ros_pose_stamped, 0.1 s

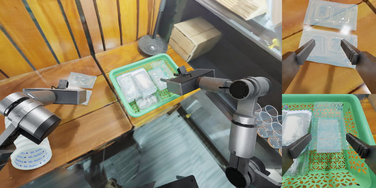R 587 -210 85, 68 14 -72, 21 -98 0, 68. L 617 215 31, 54 -14 -83, -24 -97 0, 50. Camera 286 68 559, 44 -23 -87, -26 -96 12
right_pose: {position: {x: 0.5868, y: -0.2102, z: 0.0847}, orientation: {x: -0.921, y: -0.099, z: -0.375, w: 0.038}}
right_gripper: {position: 0.0676}
left_pose: {position: {x: 0.6171, y: 0.2147, z: 0.0312}, orientation: {x: 0.950, y: -0.118, z: 0.287, w: 0.036}}
left_gripper: {position: 0.0497}

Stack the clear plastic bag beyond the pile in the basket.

right_pose: {position: {x: 0.5869, y: -0.2102, z: 0.0812}, orientation: {x: -0.921, y: -0.097, z: -0.374, w: 0.039}}
right_gripper: {position: 0.0553}
left_pose: {position: {x: 0.6151, y: 0.2157, z: 0.0250}, orientation: {x: 0.950, y: -0.116, z: 0.286, w: 0.034}}
